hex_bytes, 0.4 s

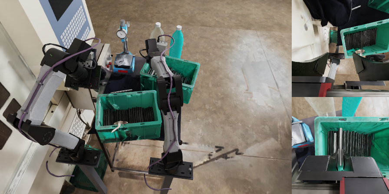R 74 806 856, 27 66 70, 93 -1 -36, 10. L -257 656 562, 4 88 47, 99 1 -10, 87. Camera 956, 0 79 62, 100 0 0

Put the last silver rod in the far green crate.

7FE7FA7FE81080B7F5B9A800800800800800800000
